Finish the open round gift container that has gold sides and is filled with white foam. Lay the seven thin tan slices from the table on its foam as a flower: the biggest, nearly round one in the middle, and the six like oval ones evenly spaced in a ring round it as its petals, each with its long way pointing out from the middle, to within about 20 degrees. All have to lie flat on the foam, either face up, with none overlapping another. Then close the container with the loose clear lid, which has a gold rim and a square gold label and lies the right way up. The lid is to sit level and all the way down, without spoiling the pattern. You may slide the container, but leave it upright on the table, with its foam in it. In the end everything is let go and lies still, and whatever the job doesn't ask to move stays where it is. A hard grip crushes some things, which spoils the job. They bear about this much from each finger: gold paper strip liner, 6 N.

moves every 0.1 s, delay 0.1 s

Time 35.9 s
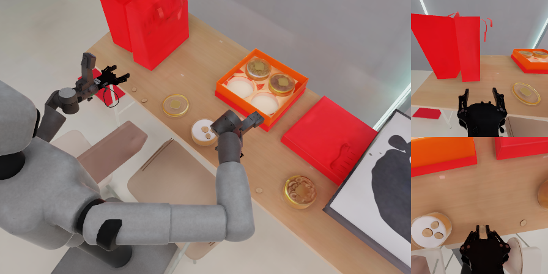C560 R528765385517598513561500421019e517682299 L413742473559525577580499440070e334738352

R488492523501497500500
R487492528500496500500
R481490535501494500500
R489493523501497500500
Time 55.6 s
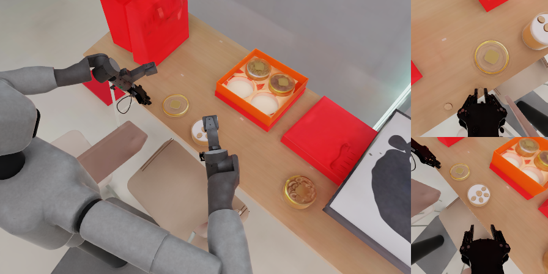C560 R506750378493582558599500512050e514671264 L440768452544589512529499404019e339695412

L534485480501507498500
L523488488501505498500
L522490489501504498500
L526490486501505499500
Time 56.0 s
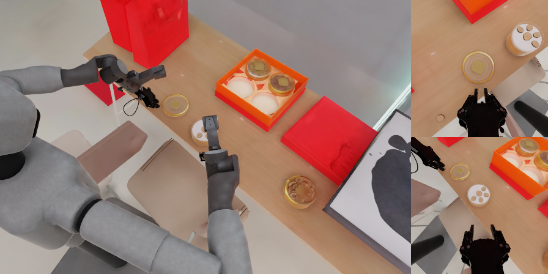C560 R506750378493582558599500512050e514671264 L450765445547588509521499402019e345694413

L533489479501507498500e523490503
L523491488501504498500e516488503
L522492490502504499500
L526492487502505499500
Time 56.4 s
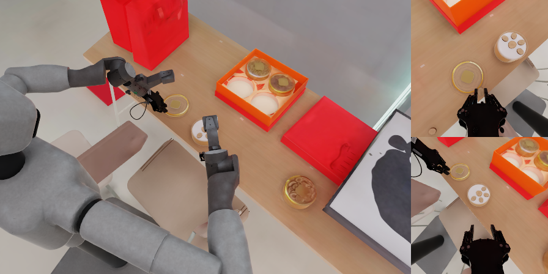C560 R506750378493582558599500512050e514671264 L460763438548587505514498401019e352691413

L534491480501507498500
L523493488501504498500
L523493489501504499500
L527494486501505499500
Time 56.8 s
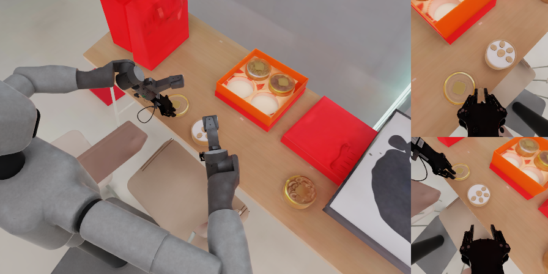C560 R506750378493582558599500512050e514671264 L470761431549587502507498400019e359690413

L534493479501507498500
L523494487501504498500
L521495489502504498500
L523496489502505498500e520491496
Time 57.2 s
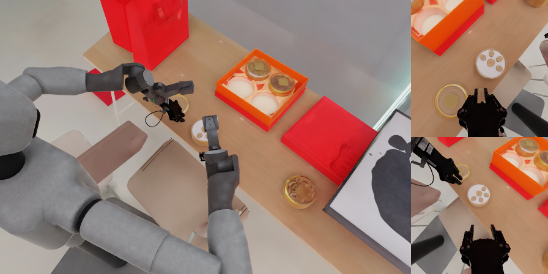C560 R506750378493582558599500512050e514671264 L479761424550586499500498400019e368689411

L524496486501505498500e521490495
L519496492501504499500
L511497497
L510497498501502499500
